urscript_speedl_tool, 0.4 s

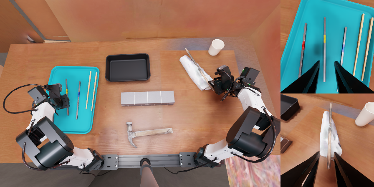R 382 804 372, -33 73 60, 89 3 45, 35. L -431 847 282, -7 87 48, 98 -3 20, 36. Camera 913, -1 94 35, 100 1 0

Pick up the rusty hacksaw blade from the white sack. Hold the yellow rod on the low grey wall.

speedl(in_tool([-0.001, 0.000, 0.001, 0.00, 0.00, 0.00]), a=5) # right
rq_move(161) # right
speedl(in_tool([-0.005, -0.004, 0.006, 0.02, -0.02, 0.00]), a=5) # left
rq_move(160) # left
